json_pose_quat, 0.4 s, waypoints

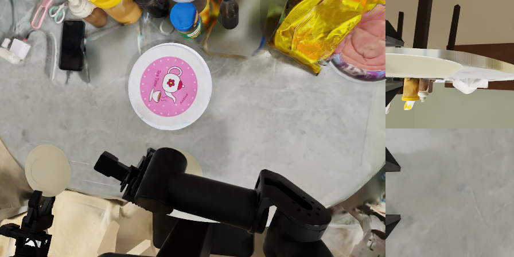R 180 83 13, 22 33 -92, 84 -55 0, 56. L 55 466 10, 98 -12 -17, 17 -2 98, 47. Camera 303 -205 712, -3 19 -98, -1 -98 -19
{"right": {"position": [0.180, 0.083, 0.013], "rotation": [0.096, -0.862, -0.465, -0.178], "gripper": 0.056}, "left": {"position": [0.055, 0.466, 0.010], "rotation": [0.481, 0.574, 0.507, 0.427], "gripper": 0.047}}

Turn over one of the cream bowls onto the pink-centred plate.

{"right": {"rotation": [0.095, -0.862, -0.464, -0.178]}, "left": {"position": [0.054, 0.467, 0.010], "rotation": [0.480, 0.574, 0.507, 0.427], "gripper": 0.001}}
